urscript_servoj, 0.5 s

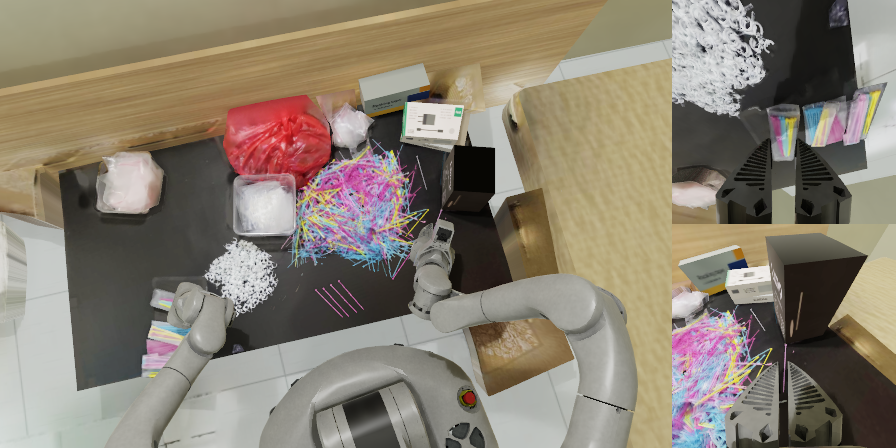R joints 45 -37 -147 -109 152 45 -51, 566 -325 39, 49 -37 -79, -61 -79 0, 12. L joints -34 43 119 -87 22 23 -63, 599 358 50, 26 39 -88, -82 58 1, 43. Camera 353 27 1416, 22 -8 -97, -33 -94 0
servoj([0.7809, -0.6538, -2.5661, -1.9060, 2.6605, 0.7844, -0.8909]) # right
rq_move(229) # right
servoj([-0.5958, 0.7591, 2.0806, -1.5194, 0.3902, 0.3976, -1.1074]) # left
rq_move(163) # left

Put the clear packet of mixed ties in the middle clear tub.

rq_move(226) # right
servoj([-0.6005, 0.7573, 2.0777, -1.5193, 0.3915, 0.3987, -1.1052]) # left
rq_move(170) # left
